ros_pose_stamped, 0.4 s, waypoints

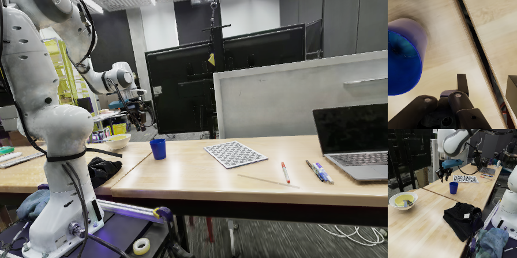R 473 64 155, 7 -9 -99, 29 95 -7, 37. Camera -380 -594 367, 90 37 -23, 35 -93 -12
pose: {position: {x: 0.4726, y: 0.0642, z: 0.1550}, orientation: {x: 0.146, y: 0.987, z: -0.041, w: 0.044}}
gripper: {position: 0.0374}

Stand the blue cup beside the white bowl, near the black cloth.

pose: {position: {x: 0.4620, y: 0.0040, z: 0.1573}, orientation: {x: 0.142, y: 0.989, z: -0.047, w: -0.004}}
gripper: {position: 0.0320}
